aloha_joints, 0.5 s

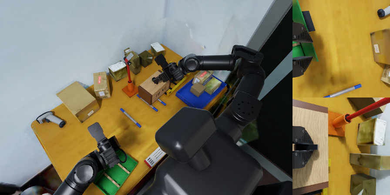R joints -96 -82 104 -117 -117 32 -39, 503 -349 157, 57 3 -82, 5 -100 0, 12. L joints -67 71 -69 -147 146 23 84, 341 146 194, 39 -7 -92, -14 -99 1, 30. Camera 21 188 1002, 41 -38 -83, -68 -73 0
[-1.162, 1.235, -1.200, -2.562, 2.541, 0.394, 1.463, 0.28, -1.678, -1.435, 1.821, -2.039, -2.033, 0.562, -0.677, 0.12]

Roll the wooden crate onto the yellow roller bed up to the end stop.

[-1.326, 0.919, -1.504, -2.499, 2.449, 0.070, 1.572, 0.27, -1.692, -1.486, 1.815, -1.976, -1.973, 0.625, -0.564, 0.00]
